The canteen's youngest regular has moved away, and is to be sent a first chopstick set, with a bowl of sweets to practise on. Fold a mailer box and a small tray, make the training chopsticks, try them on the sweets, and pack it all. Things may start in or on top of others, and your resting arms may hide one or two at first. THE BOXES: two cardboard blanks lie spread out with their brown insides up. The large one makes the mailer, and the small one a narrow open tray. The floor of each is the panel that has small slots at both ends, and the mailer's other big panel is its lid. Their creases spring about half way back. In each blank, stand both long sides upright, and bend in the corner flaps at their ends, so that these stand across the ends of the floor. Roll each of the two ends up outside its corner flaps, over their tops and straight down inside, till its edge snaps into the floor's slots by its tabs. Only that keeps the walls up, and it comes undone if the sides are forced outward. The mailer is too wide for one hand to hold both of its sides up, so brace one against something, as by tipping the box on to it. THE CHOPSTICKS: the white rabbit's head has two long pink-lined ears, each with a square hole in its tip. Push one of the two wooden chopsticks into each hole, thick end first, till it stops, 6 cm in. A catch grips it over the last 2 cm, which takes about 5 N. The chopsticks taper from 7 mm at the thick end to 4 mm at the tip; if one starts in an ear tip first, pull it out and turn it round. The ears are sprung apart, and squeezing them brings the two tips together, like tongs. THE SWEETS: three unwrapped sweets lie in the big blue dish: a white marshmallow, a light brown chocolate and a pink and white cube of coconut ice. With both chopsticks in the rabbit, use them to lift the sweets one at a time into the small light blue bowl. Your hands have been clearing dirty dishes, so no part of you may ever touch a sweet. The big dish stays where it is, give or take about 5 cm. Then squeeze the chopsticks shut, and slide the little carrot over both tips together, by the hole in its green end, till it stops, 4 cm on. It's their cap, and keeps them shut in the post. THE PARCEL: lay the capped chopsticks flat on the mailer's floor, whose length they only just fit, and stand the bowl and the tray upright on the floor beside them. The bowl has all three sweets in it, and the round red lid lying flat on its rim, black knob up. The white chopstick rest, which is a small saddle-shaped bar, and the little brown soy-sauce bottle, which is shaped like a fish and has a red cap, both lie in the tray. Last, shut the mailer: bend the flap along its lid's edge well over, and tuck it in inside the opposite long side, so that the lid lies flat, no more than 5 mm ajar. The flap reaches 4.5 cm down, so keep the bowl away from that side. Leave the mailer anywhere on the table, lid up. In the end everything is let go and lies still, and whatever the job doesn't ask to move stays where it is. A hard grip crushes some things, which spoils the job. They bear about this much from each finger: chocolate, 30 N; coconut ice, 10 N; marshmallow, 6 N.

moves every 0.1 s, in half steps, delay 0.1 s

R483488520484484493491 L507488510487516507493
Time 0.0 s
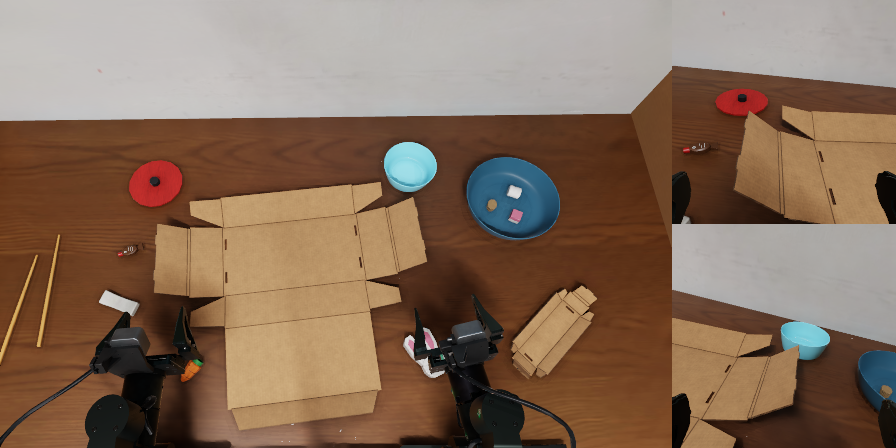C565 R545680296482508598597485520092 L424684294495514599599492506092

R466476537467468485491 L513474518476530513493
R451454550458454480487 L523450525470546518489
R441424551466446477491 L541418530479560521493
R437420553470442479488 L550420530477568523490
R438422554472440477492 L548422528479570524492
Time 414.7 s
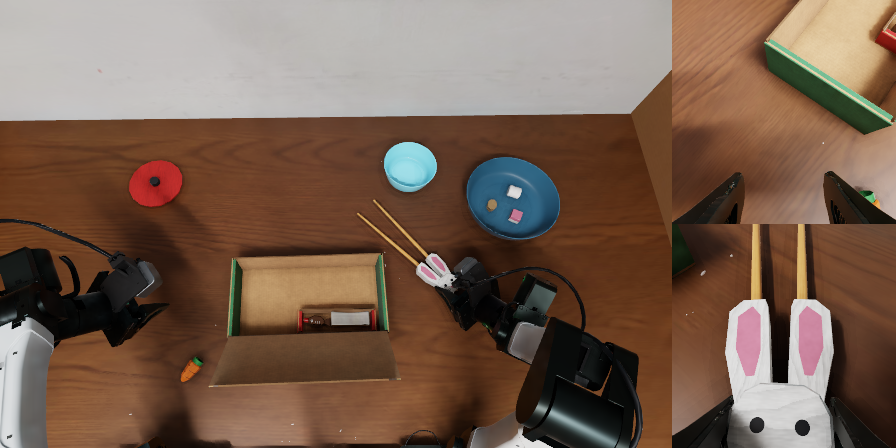C565 R557723318447555565578500563049 L425687301551577539561500421039

R501502499500500500518
hold
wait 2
R493498504506498506500
R487494507516494513500
R484496501509494514500
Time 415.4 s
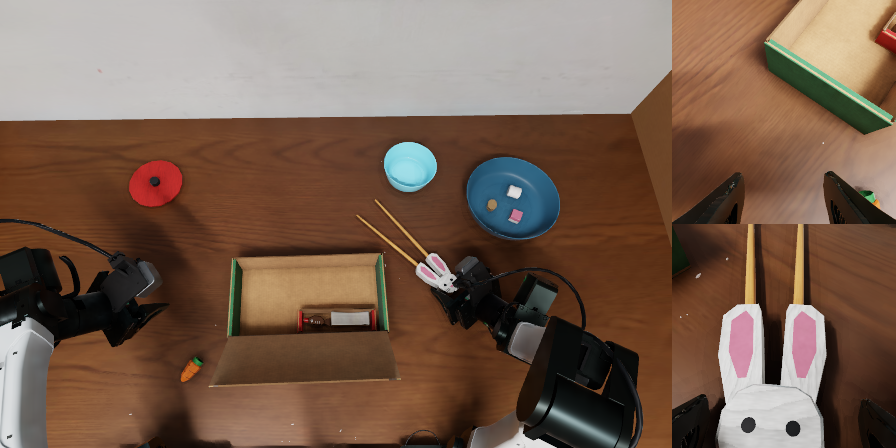C565 R558722320447553567577497563072 L425687301551577539561500421039

R480498497507494518500
R480492503510494518500
R480494500509494520500
R477494497507494521500
R477492500510494521500
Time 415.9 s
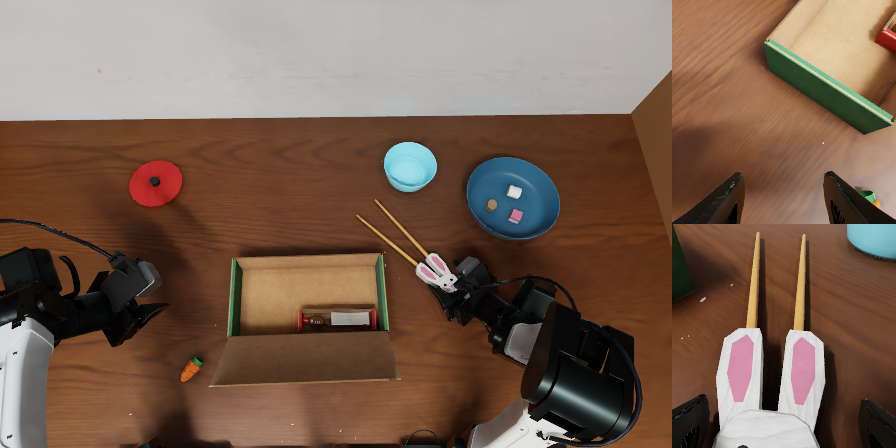C565 R556721322442541570576496565072 L425687301551577539561500421039

R479494499507494521500
R482500493499496518500
R486500492494496514500
R489500494497498508500
R492500497
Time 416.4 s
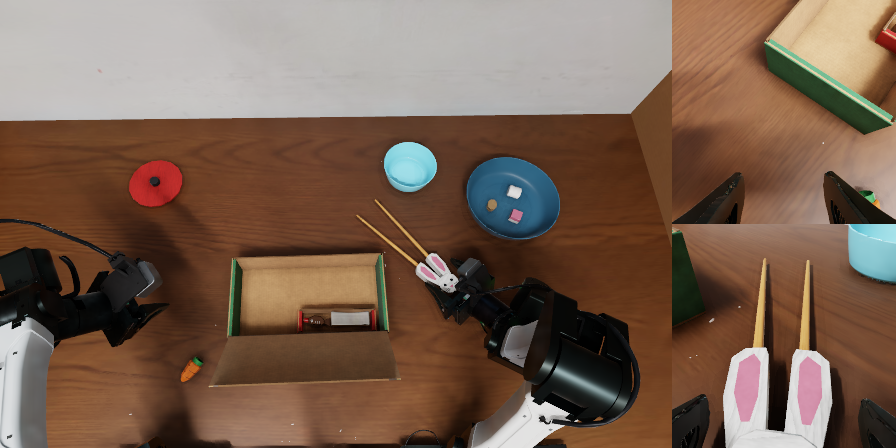C565 R554720322437532571575498566072 L425687301551577539561500421039

R493502496
R493504496496498504500
R493502496
R493502496
R493504496
R494504497
R494504497
R494504497
R494502497
R494502497
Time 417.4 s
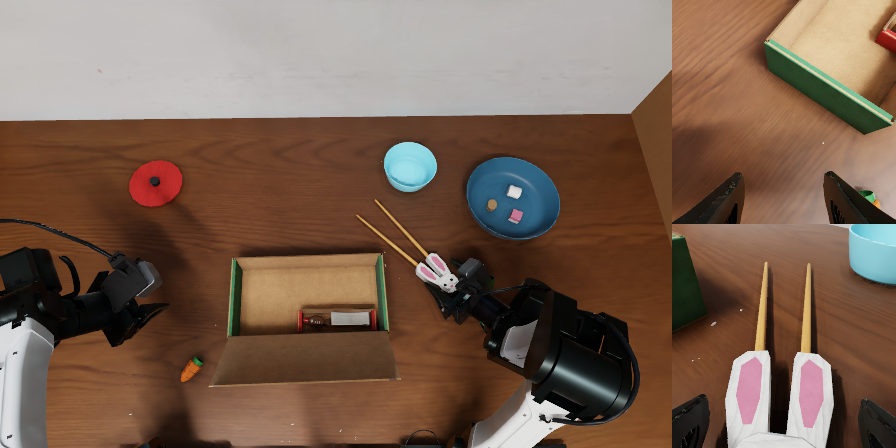C565 R554720322437531571575499567072 L425687301551577539561500421039

R494502497
R496502499
R496502499
R496502499
R496502499
R496502499
R496502499
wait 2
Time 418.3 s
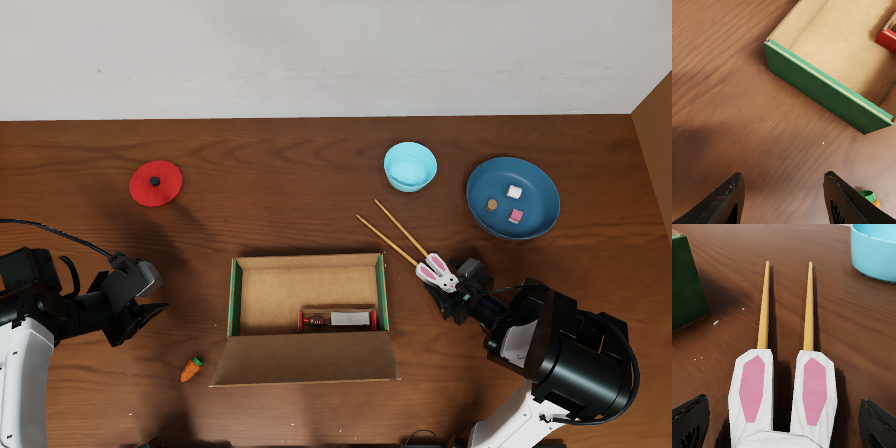C565 R553720322437531571574500567072 L425687301551577539561500421039

R494502503
R492506506
R490508510
R489508511
R492508514
R493508516
